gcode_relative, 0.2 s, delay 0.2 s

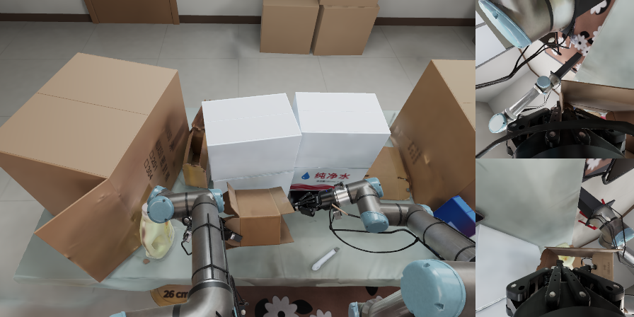R 388 51 215, -5 89 -45, -89 17 42, 0. L 242 259 278, -29 -89 -35, 75 1 -66, 3. Camera -155 259 1239, 61 0 -80, 1 -100 0

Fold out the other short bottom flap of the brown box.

T1 G91 G1 X-5.8 Y-15.0 Z4.6 A4.6 B-1.5 C7.0 S0.2
T2 G91 G1 X-1.1 Y-14.6 Z-8.4 A0.2 B-5.8 C-0.3 S0.1
